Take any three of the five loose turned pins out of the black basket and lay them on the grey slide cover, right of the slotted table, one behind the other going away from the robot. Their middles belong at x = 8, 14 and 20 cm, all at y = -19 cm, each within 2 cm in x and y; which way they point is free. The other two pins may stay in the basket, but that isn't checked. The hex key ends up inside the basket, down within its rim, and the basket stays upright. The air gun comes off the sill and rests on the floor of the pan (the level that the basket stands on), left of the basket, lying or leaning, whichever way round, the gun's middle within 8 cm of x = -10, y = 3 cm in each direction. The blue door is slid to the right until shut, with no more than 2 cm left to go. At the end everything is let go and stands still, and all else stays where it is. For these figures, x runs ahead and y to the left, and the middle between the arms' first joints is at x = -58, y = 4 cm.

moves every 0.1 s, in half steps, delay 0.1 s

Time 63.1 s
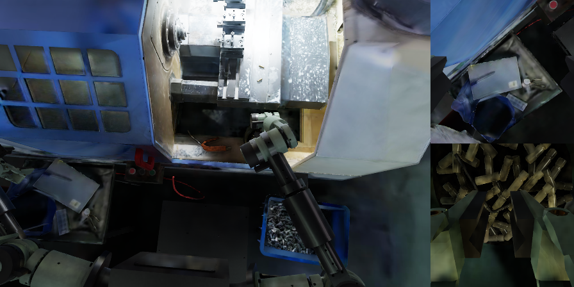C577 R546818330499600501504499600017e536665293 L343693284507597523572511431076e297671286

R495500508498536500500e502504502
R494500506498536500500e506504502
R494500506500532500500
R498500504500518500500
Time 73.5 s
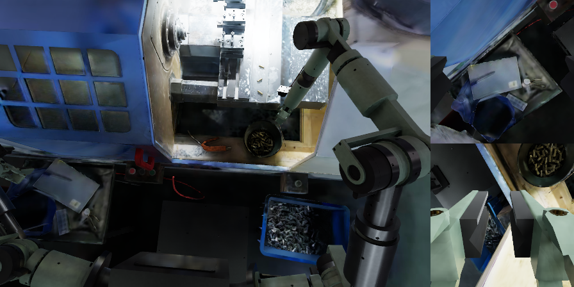C577 R546703316483595472552532579017e575603267 L343693284507597523572511431076e297671286

R516370338497456512500e610442386
R526392358505456508500e599462395
R530418388508462503500e582478412
R528446418508472499500e560490437
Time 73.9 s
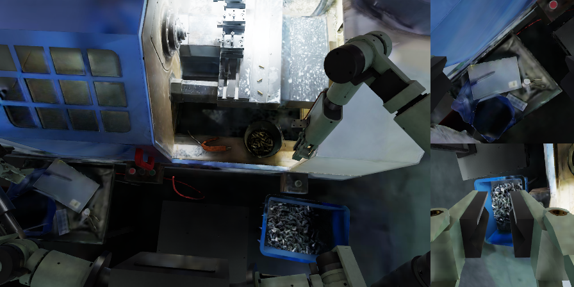C577 R550678283487593466522537590017e596592246 L343693284507597523572511431076e297671286

R517468455506482500500e533496463
R507488485502494500500e513498485
hold
hold
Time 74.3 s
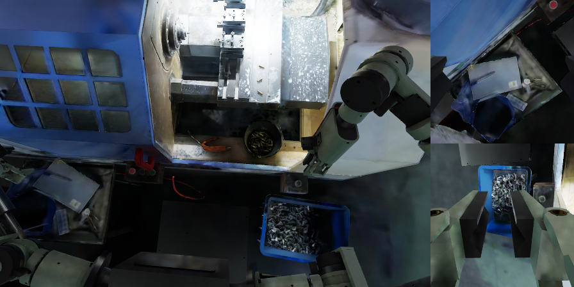C577 R553672275490594467512534593017e605591238 L343693284507597523572511431076e297671286

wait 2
R512508497498498500500e514508503
R539532487494496500500e549528512
R570560477490494503500e588556518
R592582469490490503500e618582517
R606596462494490504500e633606506
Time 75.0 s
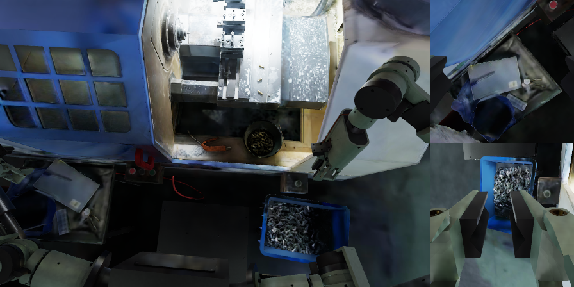C577 R564681271491593463507537592017e617599240 L343693284507597523572511431076e297671286

R604600462498490506500e631616488
R598598463502494504500e618618473
R578586468506498504500e595606461
R558566476508500503500e571586459
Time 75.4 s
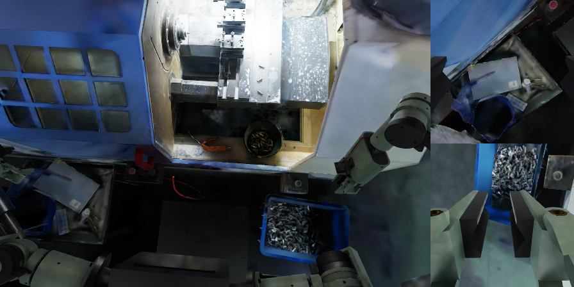C577 R585701264491592463500537593017e642621238 L343693284507597523572511431076e297671286

R535538485e542552471
R514514495e515520489
R502504498
R500500500
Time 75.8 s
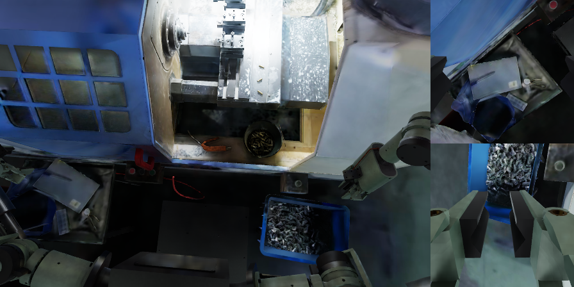C577 R591709261490593465500535594017e650632233 L343693284507597523572511431076e297671286

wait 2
L504500500e502498502
L518502501498500500500e509494507
L536502501496500498500e517490515
L550500502494500498500e528484522
L564502501492498499500e536476527
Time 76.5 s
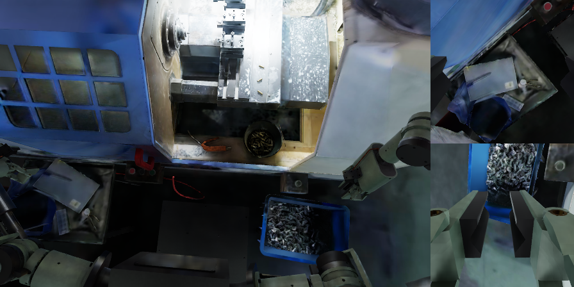C577 R591709261491593465500535594017e650632233 L349694284508598520572509431076e300669289

L578504498492498499500e545470533
L590504495492498501500e553462534
L598506493490496503500e561454536
L602510491490494503500e569450533
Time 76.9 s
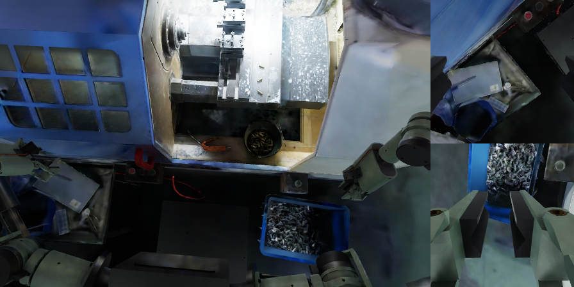C577 R591709261491593465500535594017e650632233 L366695283507599514573504432076e310662295

L605514486492494505500e577446532
L605520482494492506500e582438526
L603526480497488508500e586432520
L599530481499488510500e591430513
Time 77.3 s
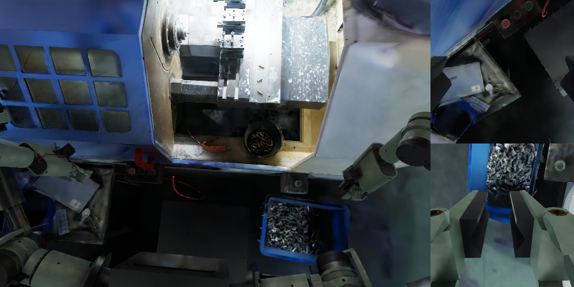C577 R591709261491593465500535594017e650632233 L389699280503600508578503437076e326650302

L591536481501488512500e595428507
L583542484503484510500e592428497
L573546489507484510500e591428489
L562552495509482511500e593430481
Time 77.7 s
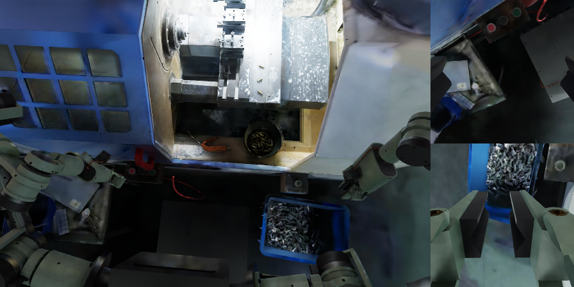C577 R591709261491593465500535594017e650632233 L408707277494599509584510447076e346635302

L552552500511482513500e594432475
L543550507513482511500e588438469
L531550516515482509500e580444466
L526544520515484507500e572452465
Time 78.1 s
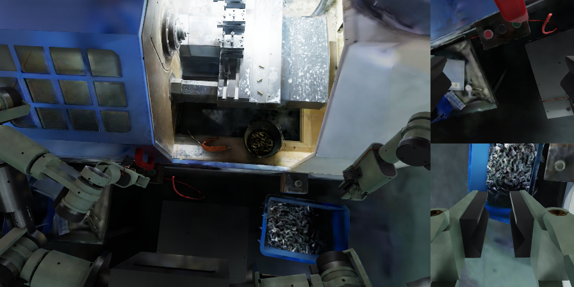C577 R591709261491593465500535594017e650632233 L419718277484597516590521461076e365621297

L514540525515486507500e565458463
L510532527514488505500e556464466
L506524526512488505500e548472468
L504520522510490503500e540478473
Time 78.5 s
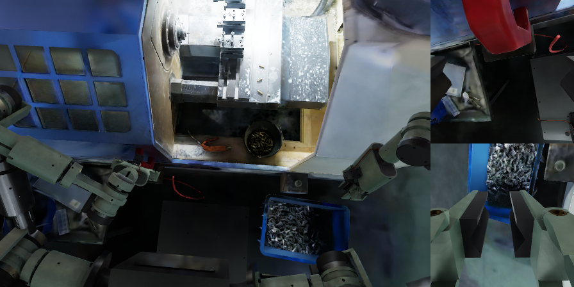C577 R591709261491593465500535594017e650632233 L422727283477594524592529474076e377613290

L501514516508494501500e529484480
L501506510506496502500e515492489
L500502504e508498497
hold
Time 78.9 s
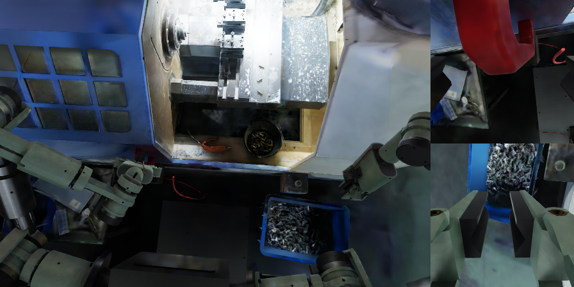C577 R591709261491593465500535594017e650632233 L422729286475593528593532480076e383610286

hold
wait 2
L512500499500500496500
L524498500498500494500
L528498500498500494500
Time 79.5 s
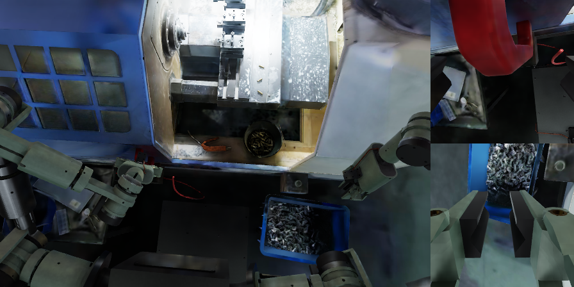C577 R591709261491593465500535594017e650632233 L423729286476593528593530480076e383610286

L528498498500500494500
L528498498500502494500
L528498500500502494500e499514512
L530498500499500492500e499516514
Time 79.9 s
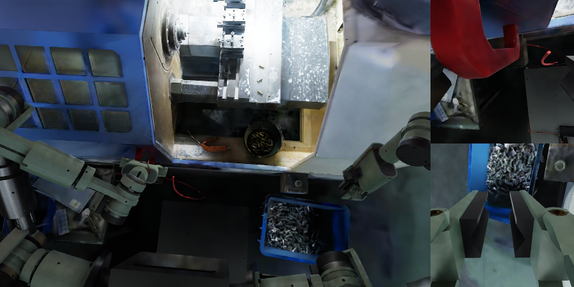C577 R591709261491593465500535594017e650632233 L428729286479594527594527480076e384610286

L530498498499500492500
L528498498500502494500
L530498500500502494500
L530498498499500492500
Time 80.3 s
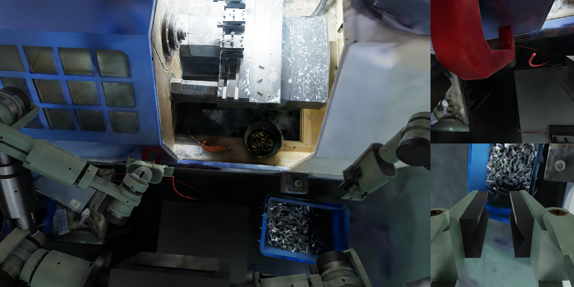C577 R591709261491593465500535594017e650632233 L435728285484595527596522480076e385612288

L530498498499500492500
L530498498500502494500e503512510
L530498498500502494500e503514510
L528498498497500492500
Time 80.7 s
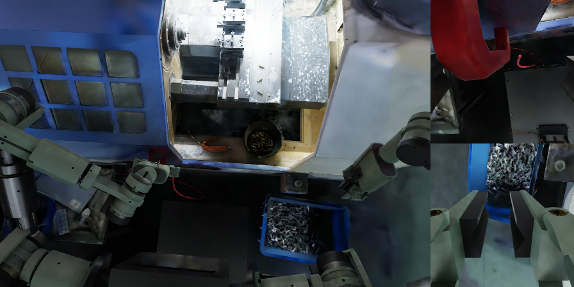C577 R591709261491593465500535594017e650632233 L441728285489596527597517480076e386613289

L528498498497500492500
L528498498500500494500
L530498498500502494500
L530498498499502492500
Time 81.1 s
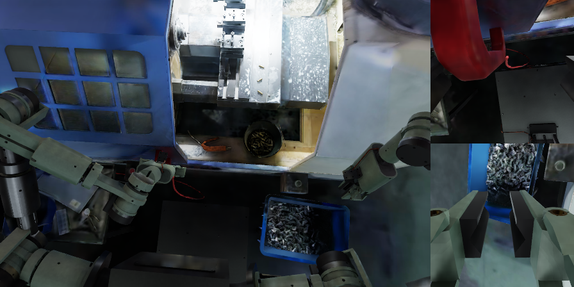C577 R591709261491593465500535594017e650632233 L447727284494596526597512480076e387614289

L530498498499500492500
L530498498499500492500
L528498498500502494500
L530498498500502494500
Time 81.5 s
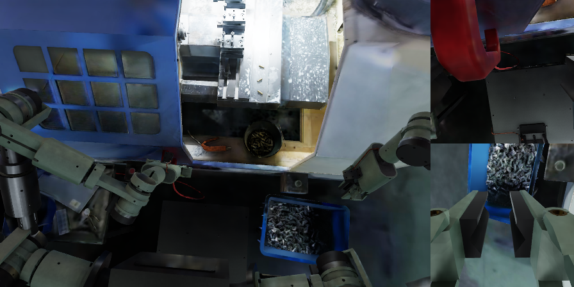C577 R591709261491593465500535594017e650632233 L453727284499597526598506480076e388615289

L530498498499500492500e505514508
L528498498499500492500e505514510
L528498498500502494500
L530498498500500494500
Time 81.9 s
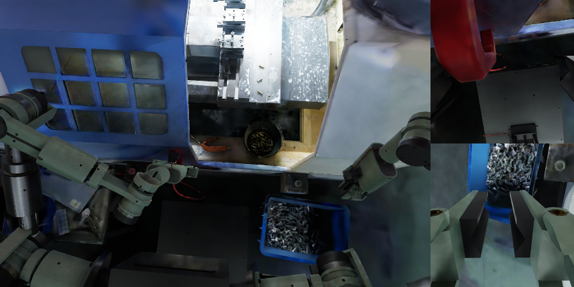C577 R591709261491593465500535594017e650632233 L459726284504597525598501480076e389617290

L530498498499500492500
L530498498499502492500
L530498498500502494500
L528498498500500494500
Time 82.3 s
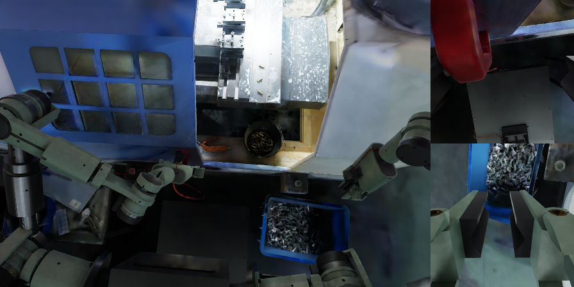C577 R591709261491593465500535594017e650632233 L465726283509596525598496480076e390618290

L528498498499500492500
L528496498499500492500
L530496498500500494500
L530498498500502494500
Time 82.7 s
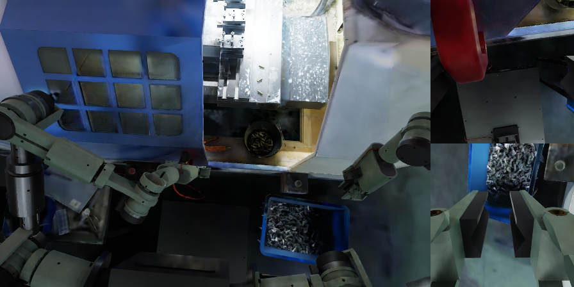C577 R591709261491593465500535594017e650632233 L471726283514596525598491480076e392618290

L530498498499502492500e505514508
L530496498499500492500e505514508
L528498496499500492500
L528498498499502492500
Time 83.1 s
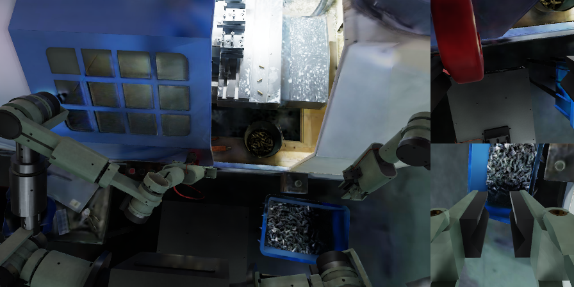C577 R591709261491593465500535594017e650632233 L477725283519595525597485480076e394620291

L528498498500502494500
L528498496500500494500
L530498498499500492500
L530498498499500492500
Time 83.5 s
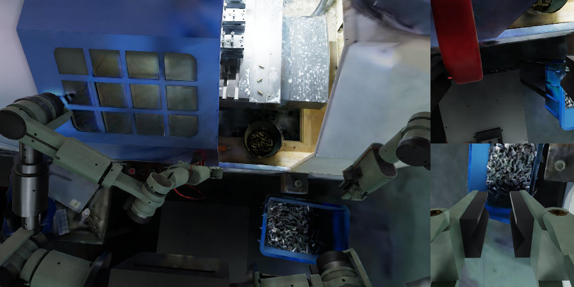C577 R591709261491593465500535594017e650632233 L483725282524594524596480480076e395621291

L530498496500500494500
L528498498500502494500
L528496498499502492500
L530498498499500492500
